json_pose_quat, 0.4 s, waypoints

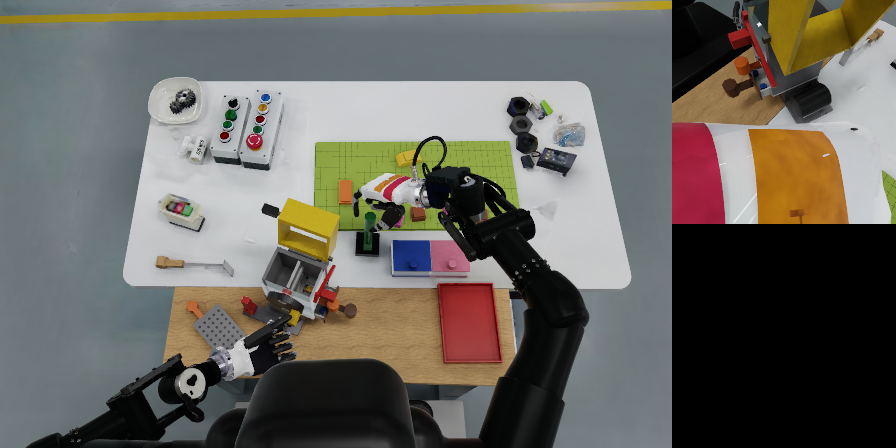R 479 -64 192, -50 58 -64, 75 66 1, 38, tips -71 108 181, -80 174 201, -69 120 145, -87 120 134, -108 124 127. L 283 77 154, 64 -67 36, 18 -33 -93, 34, tips -1 139 171, 4 197 183, 17 144 132, 32 153 122, 53 161 116. Camera 19 -29 1207, 41 2 -91, 2 -100 -2
{"right": {"position": [0.479, -0.064, 0.192], "rotation": [0.385, -0.370, -0.826, -0.179], "gripper": 0.038, "thumb": [-0.071, 0.108, 0.181], "index": [-0.080, 0.174, 0.201], "middle": [-0.069, 0.120, 0.145], "ring": [-0.087, 0.120, 0.134], "little": [-0.108, 0.124, 0.127]}, "left": {"position": [0.283, 0.077, 0.154], "rotation": [0.269, -0.236, 0.514, -0.780], "gripper": 0.034, "thumb": [-0.001, 0.139, 0.171], "index": [0.004, 0.197, 0.183], "middle": [0.017, 0.144, 0.132], "ring": [0.032, 0.153, 0.122], "little": [0.053, 0.161, 0.116]}}

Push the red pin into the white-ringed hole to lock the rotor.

{"right": {"rotation": [0.386, -0.371, -0.826, -0.179], "gripper": 0.044}, "left": {"position": [0.278, 0.100, 0.150], "rotation": [0.273, -0.227, 0.517, -0.779], "gripper": 0.040}}
